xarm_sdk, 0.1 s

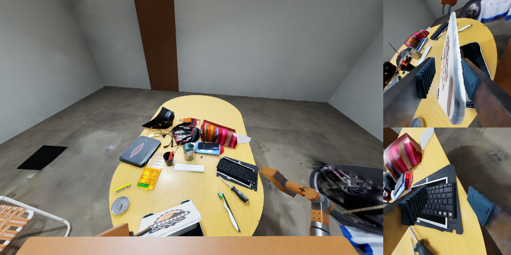R 501 -465 84, 72 10 -69, -42 -73 -54, 58. L 178 154 192, 54 -67 -50, -82 -30 -49, 35. Base. Camera 55 -1 820, 78 -1 -63, 0 -100 1
right.set_servo_cartesian([500.8, -464.8, 84.5, -141.9, -29.1, -50.4])
right.set_gripper_position(560)
left.set_servo_cartesian([178.3, 154.4, 192.4, -135.9, -45.3, -104.7])
left.set_gripper_position(338)
base.move(0.0, 0.0, 0.0)

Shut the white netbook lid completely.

right.set_servo_cartesian([500.8, -464.7, 84.3, -141.9, -29.0, -50.4])
left.set_servo_cartesian([169.5, 151.0, 185.3, -133.6, -44.0, -106.0])
left.set_gripper_position(339)
